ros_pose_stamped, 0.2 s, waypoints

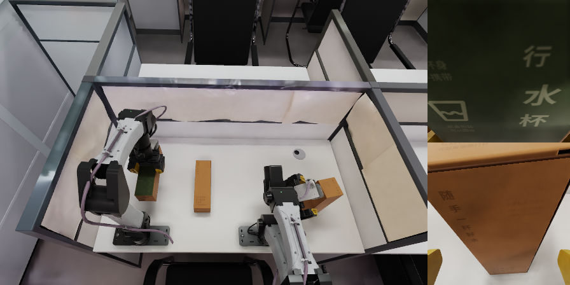R 115 -372 136, 18 -87 -45, -98 -16 -8, 93. L 203 210 144, -24 1 -97, 0 -100 -1, 66. Camera -172 -13 931, 54 -2 -84, 0 -100 3
right_pose: {position: {x: 0.1146, y: -0.3724, z: 0.1363}, orientation: {x: 0.637, y: -0.566, z: 0.420, w: 0.312}}
right_gripper: {position: 0.0930}
left_pose: {position: {x: 0.2034, y: 0.2099, z: 0.1444}, orientation: {x: -0.992, y: 0.001, z: 0.122, w: 0.003}}
left_gripper: {position: 0.0655}

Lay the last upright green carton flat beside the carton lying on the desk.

right_pose: {position: {x: 0.1144, y: -0.3832, z: 0.1262}, orientation: {x: 0.660, y: -0.531, z: 0.411, w: 0.338}}
right_gripper: {position: 0.0940}
left_pose: {position: {x: 0.2033, y: 0.2100, z: 0.1444}, orientation: {x: -0.992, y: 0.001, z: 0.122, w: 0.003}}
left_gripper: {position: 0.0618}
